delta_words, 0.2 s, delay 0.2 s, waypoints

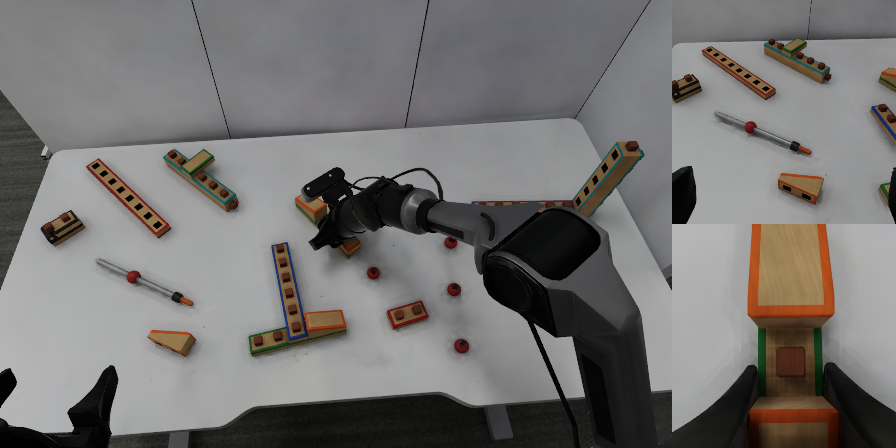R -17 686 434, -33 87 38, 76 0 65, 31. L -295 454 102, -2 49 87, 100 -1 2, 100. Camera 704, -1 84 54, 100 1 0

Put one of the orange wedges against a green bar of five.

R left 2 up 1 near 1 tipaway 0 close 31 L right 0
